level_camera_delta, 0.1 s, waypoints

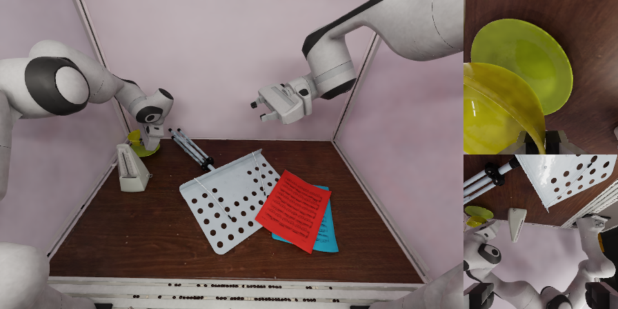R 89 293 574, -91 34 -24, 26 0 -97, 76. L -427 557 769, -57 82 -4, 45 27 -85, 5. Camera 652, 1 64 77, 100 -1 0

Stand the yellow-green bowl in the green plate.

R500500500501501499502 L499544502501500501495
